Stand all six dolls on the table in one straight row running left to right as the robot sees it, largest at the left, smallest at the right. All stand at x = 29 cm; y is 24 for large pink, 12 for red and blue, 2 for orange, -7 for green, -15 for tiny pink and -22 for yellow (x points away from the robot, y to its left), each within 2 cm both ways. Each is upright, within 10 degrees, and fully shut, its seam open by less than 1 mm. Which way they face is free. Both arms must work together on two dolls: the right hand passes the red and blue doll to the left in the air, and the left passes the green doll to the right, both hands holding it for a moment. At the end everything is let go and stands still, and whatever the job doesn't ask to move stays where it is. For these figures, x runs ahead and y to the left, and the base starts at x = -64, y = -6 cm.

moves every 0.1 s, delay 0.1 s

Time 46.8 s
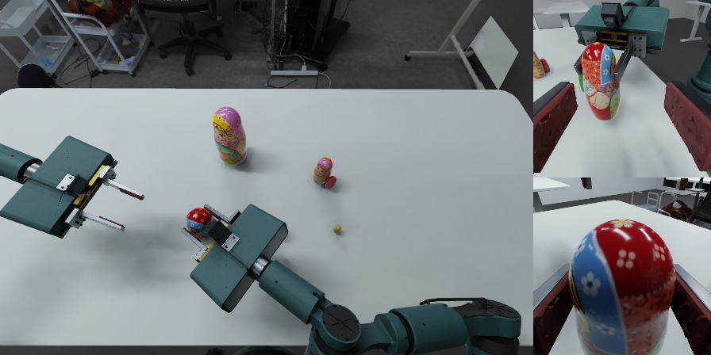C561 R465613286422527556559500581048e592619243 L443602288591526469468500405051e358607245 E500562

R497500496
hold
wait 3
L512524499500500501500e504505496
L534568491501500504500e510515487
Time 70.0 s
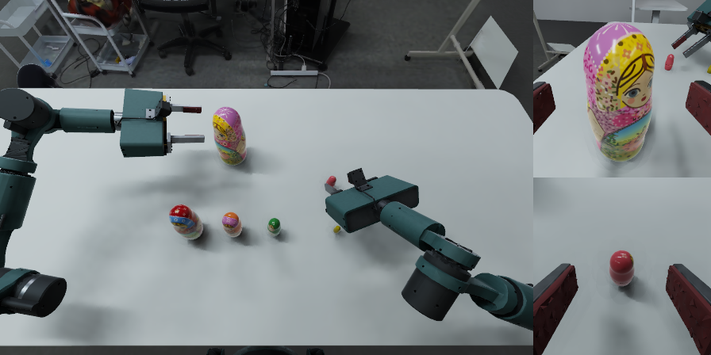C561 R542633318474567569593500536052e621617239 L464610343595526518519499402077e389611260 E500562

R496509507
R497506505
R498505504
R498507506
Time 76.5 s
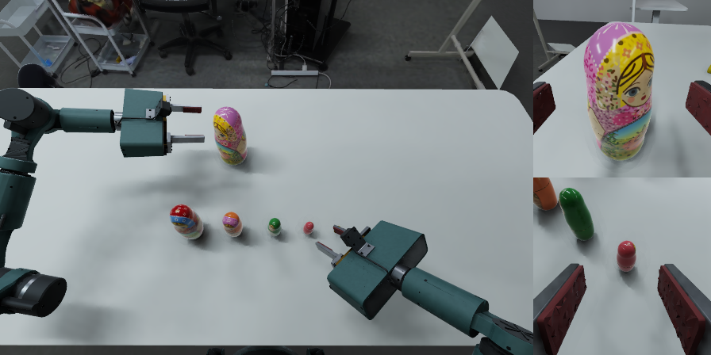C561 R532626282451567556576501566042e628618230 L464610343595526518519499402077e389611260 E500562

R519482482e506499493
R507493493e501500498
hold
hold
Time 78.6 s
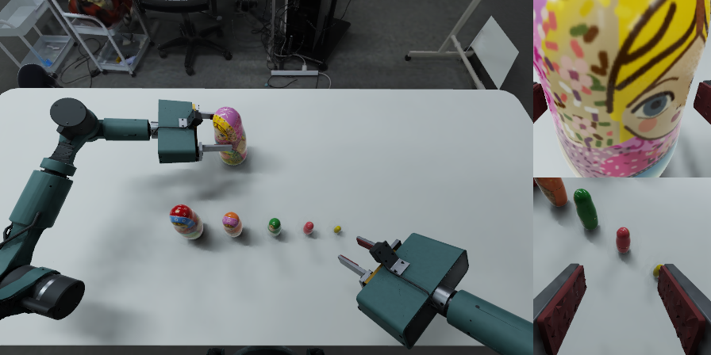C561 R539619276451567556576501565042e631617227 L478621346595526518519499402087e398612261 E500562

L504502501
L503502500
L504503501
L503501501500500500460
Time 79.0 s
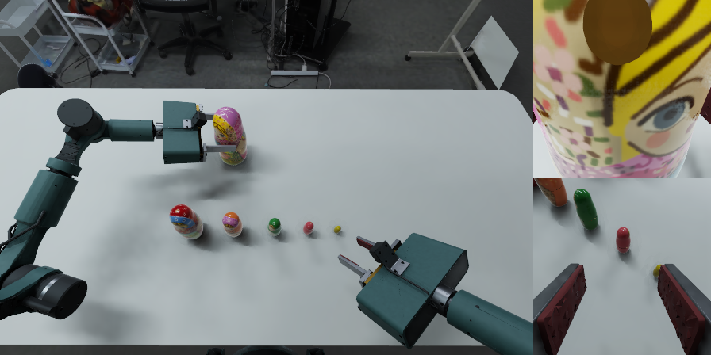C561 R539619276451567556576501565042e631617227 L480622347595526518519499402087e399611262 E500562

L501500500500500500460
L500500500500500500460
L500500500500500500460
L500500500500500500460
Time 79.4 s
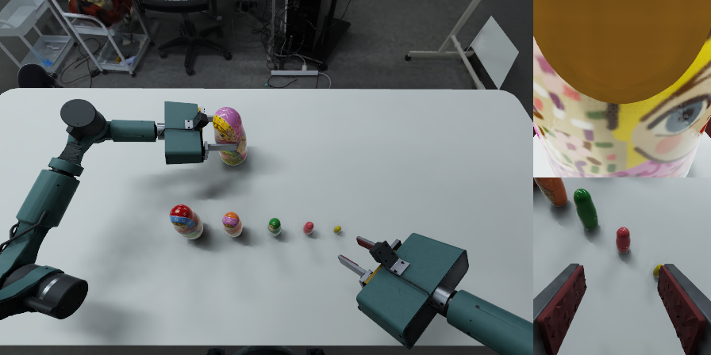C561 R539619276451567556576501565042e631617227 L480623347595526518519499402075e400611262 E500562

L500497500
L500493500
L500490500
L500487500
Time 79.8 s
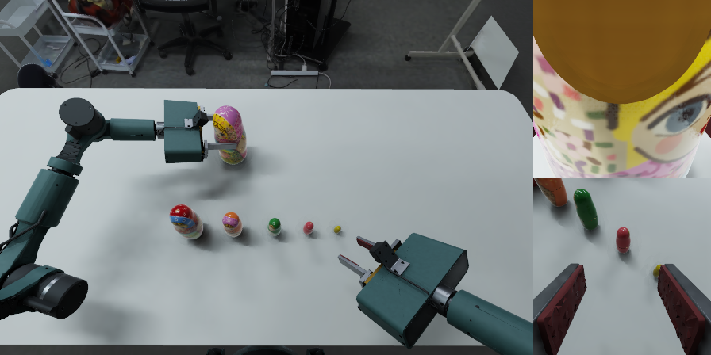C561 R539619276451567556576501565042e631617227 L480621347595526518519499402075e400611262 E500562

L500486500
L500492500
hold
hold
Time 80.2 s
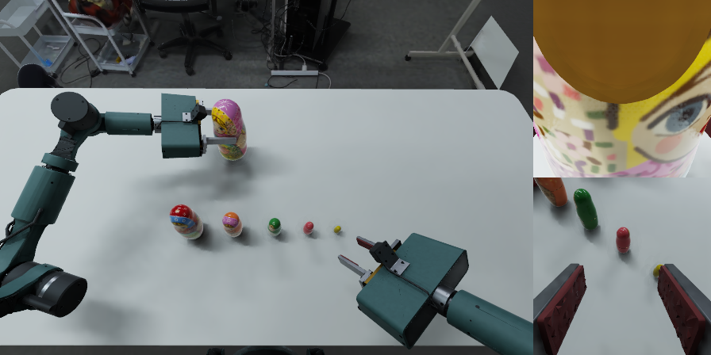C561 R539619276451567556576501565042e631617227 L481617347595526518519499402075e399611262 E500562

hold
L492502496e494501498
L472506485499502499490e479506490
L450509469498505498490e461510479
L434508453498507499490e446510469
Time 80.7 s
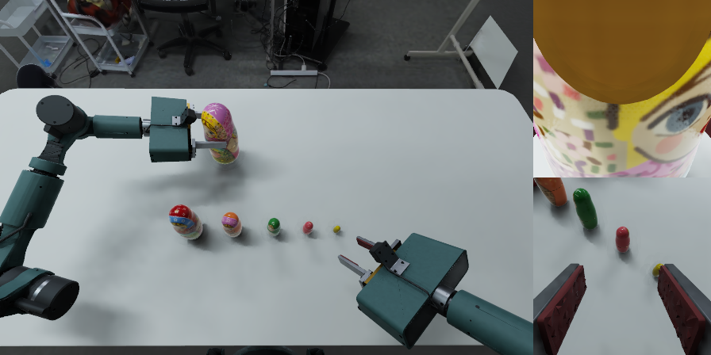C561 R539619276451567556576501565042e631617227 L472617342596525515516498401075e392612259 E500562

L427502438499509500490e437506460
L430495427500512500490e436499456
L439490422501514501490e439491458
L452487426502515502490e448486463
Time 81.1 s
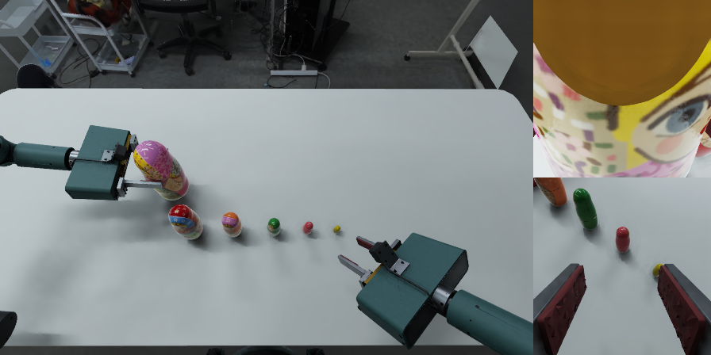C561 R539619276451567556576501566042e631617227 L443616314597524500500498400075e368613244 E500562

L465489439501513502490e461485472
L481492463500508501490e478490484
L493497487500503501490e492495495
L499500498
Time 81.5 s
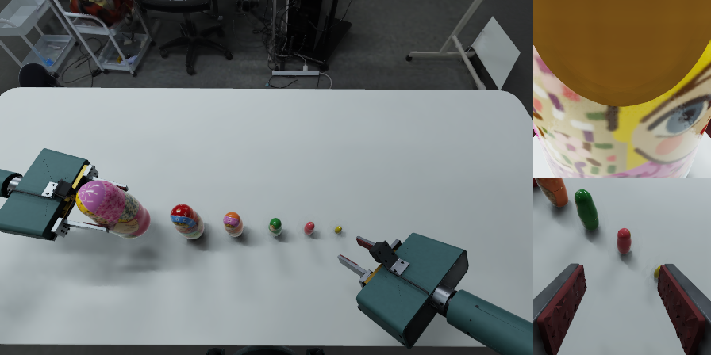C561 R539619276451567556576501566042e631617227 L430611293595526485485499401075e353608233 E500562

hold
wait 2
L500506500
L499512500
L499514500
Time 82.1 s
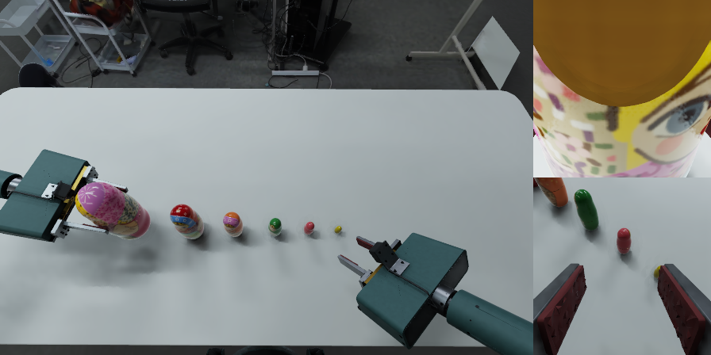C561 R539619276451567556576501566042e631617227 L430613293595526485484500401075e353608233 E500562

L500514500
L500513500
L500513500
L500511500
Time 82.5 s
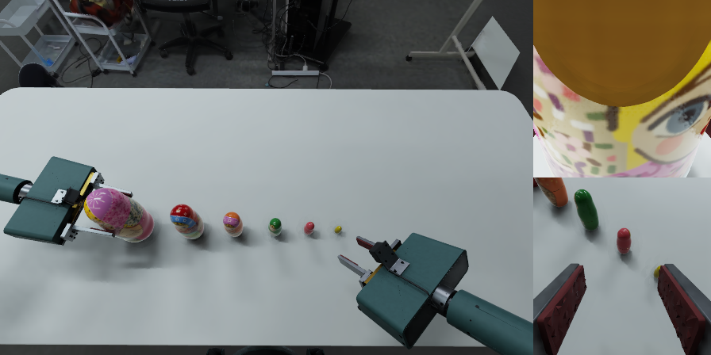C561 R539619276451567556576501566042e631617227 L430619293595526485484500401075e354610232 E500562

L500508500
L500506500
L500503500500500500514
L500501500500500500513
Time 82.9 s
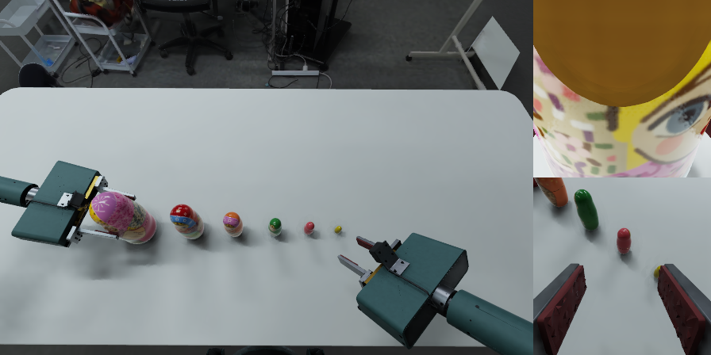C561 R539619276451567556576501566042e631617227 L429622293595526485484500401077e355610232 E500562

L500500500500500500508
hold
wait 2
L496496501
L491492502
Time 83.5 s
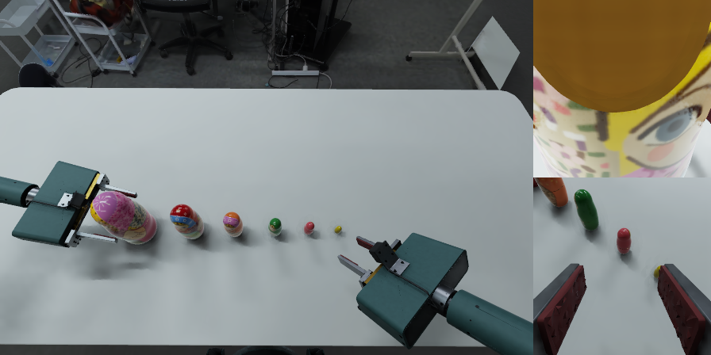C561 R539619276451567556576501566042e631617227 L429622293595526485484499401088e354610232 E500562

L490491502
L490491502
L490491502
L489491502
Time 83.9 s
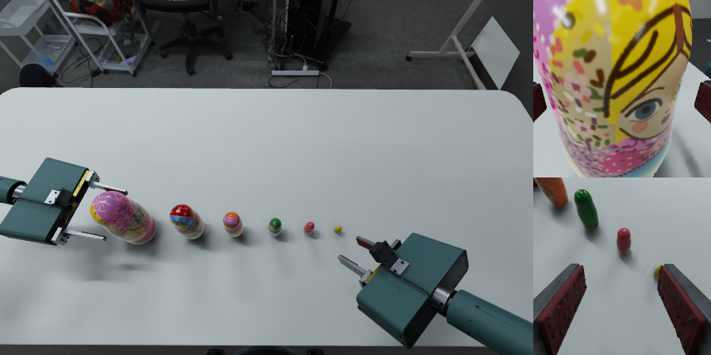C561 R539619276451567556576501566042e631617227 L425619293595526484484499401088e352609232 E500562

L493495502
L494495502
L491492501
L490491502
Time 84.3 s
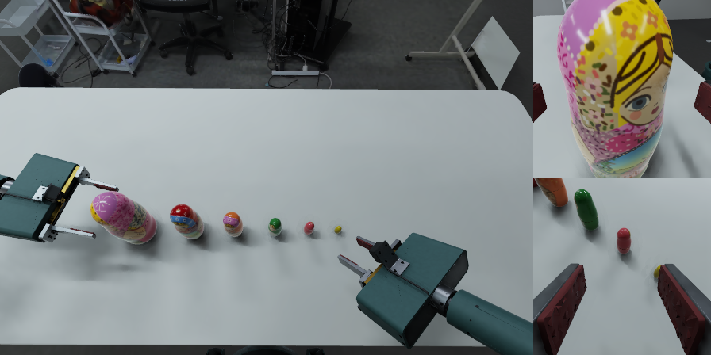C561 R539619276451567556576501566042e631617227 L422616294595526484484499401088e351607233 E500562

L490491502
L490491502
L489491502
L494495501
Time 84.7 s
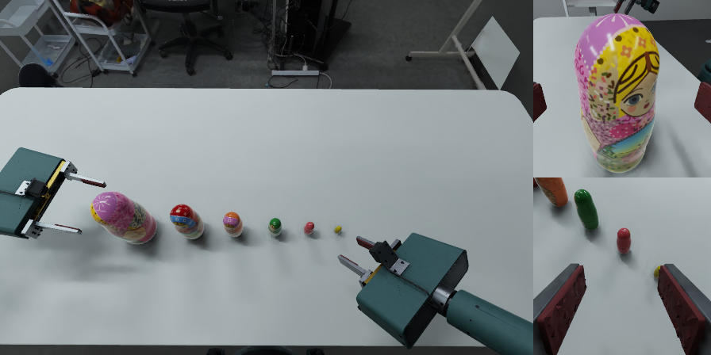C561 R539619276451567556576501566042e631617227 L417612295595526484484499401088e349604234 E500562

hold
hold
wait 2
L481487504e489487506
L446459509e471461513
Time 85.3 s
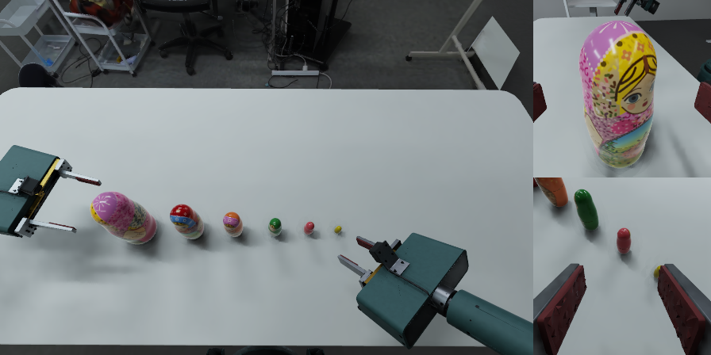C561 R539619276451567556576501565042e631617227 L414610295595526484484499401088e347602235 E500562

L441450510e469455513
L472473505e485477507
L496494501
hold
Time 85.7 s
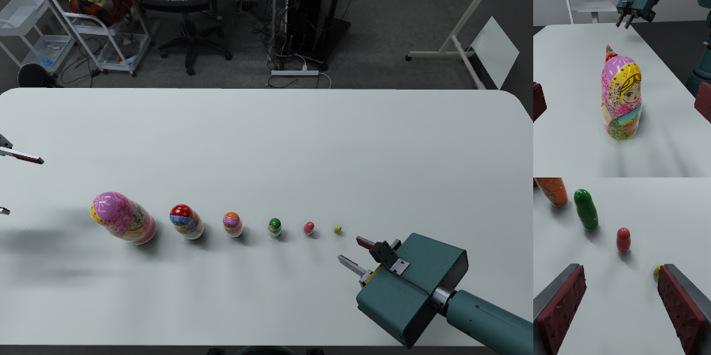C561 R539619276451567556576501566042e631617227 L398596298595526485485499401088e338590238 E500562

hold
hold
hold
hold
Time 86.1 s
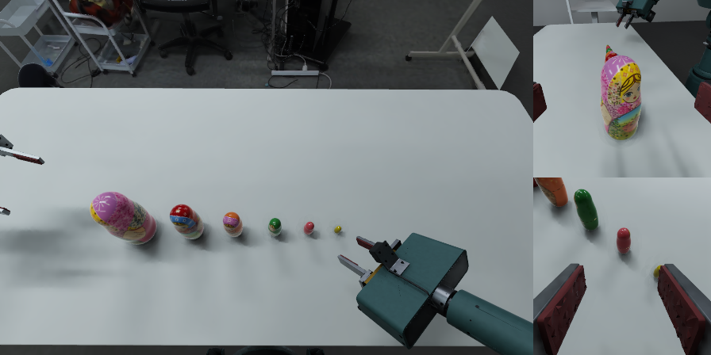C561 R539619276451567556576501566042e631617227 L398596298595526485484499401088e338590238 E500562

hold
hold
hold
hold
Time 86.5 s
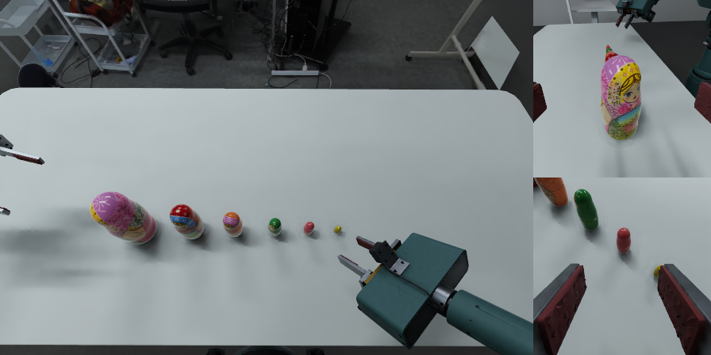C561 R539619276451567556576501566042e631617227 L398596298595526485484499401088e338590238 E500562

hold
hold
hold
hold
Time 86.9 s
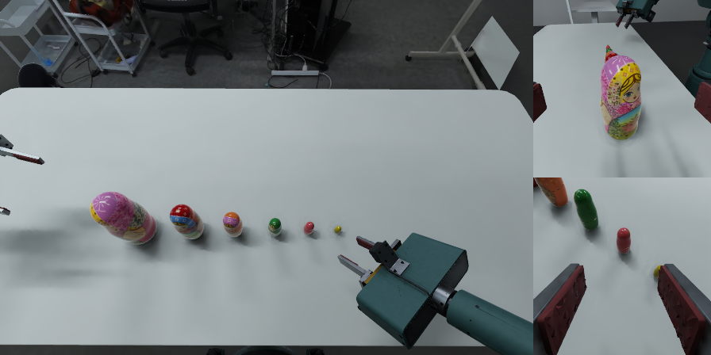C561 R539619276451567556576501566042e631617227 L398596298595526485484499401088e338590238 E500562

done
